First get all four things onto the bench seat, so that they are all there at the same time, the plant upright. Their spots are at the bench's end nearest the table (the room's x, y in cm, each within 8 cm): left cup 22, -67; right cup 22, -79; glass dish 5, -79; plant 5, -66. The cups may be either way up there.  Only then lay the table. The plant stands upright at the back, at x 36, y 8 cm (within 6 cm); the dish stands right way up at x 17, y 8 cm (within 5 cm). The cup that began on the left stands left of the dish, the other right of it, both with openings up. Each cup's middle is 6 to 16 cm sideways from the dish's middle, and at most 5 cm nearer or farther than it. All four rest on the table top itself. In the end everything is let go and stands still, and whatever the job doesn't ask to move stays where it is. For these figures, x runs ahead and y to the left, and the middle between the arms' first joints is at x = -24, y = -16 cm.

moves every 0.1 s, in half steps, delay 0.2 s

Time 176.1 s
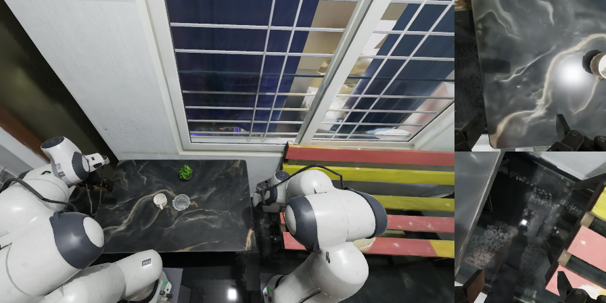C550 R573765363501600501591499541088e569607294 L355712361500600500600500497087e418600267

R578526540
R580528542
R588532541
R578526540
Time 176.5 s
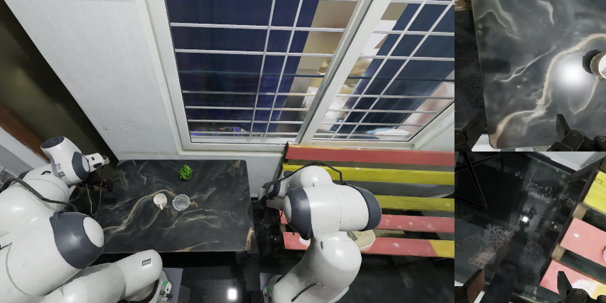C550 R583769364501600498593500538088e570610299 L355712361500600500600500497087e418600267

R584530542
R586532543506500502500
R594536543508500500500
R582532542508500500500
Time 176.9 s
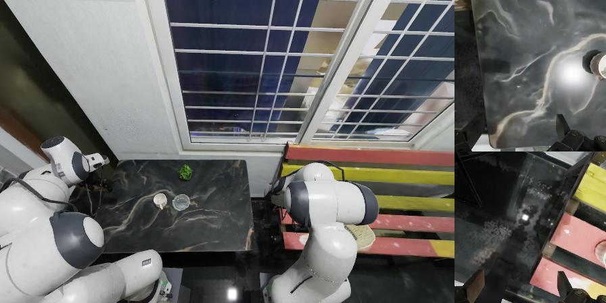C550 R593773365500600497593501537088e573613304 L355712361500600500600500497087e418600267

R588534541508500500500
R590538543508500500500
R599540545508498498500
R586534541508498498500
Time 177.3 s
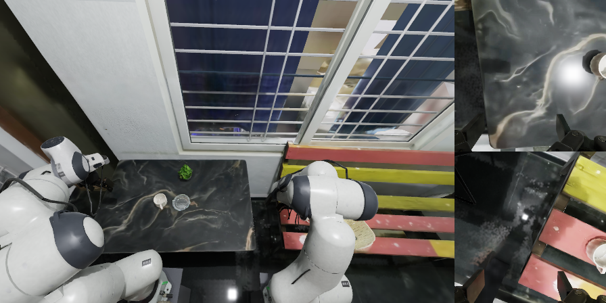C550 R603777366499600496593502537088e578616310 L355712361500600500600500497087e418600267

R590538541508500498500
R592542541508500498500
R600546543508500498500
R588540539508498498500
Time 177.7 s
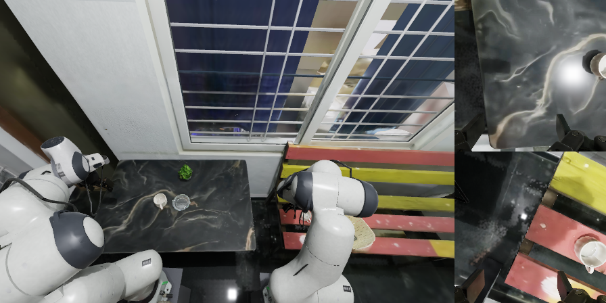C550 R614782367499600496593502537088e583621315 L355712361500600500600500497087e418600267

R590544539508498498500
R592548539508498498500
R598552541508498498500
R586546537508498498500
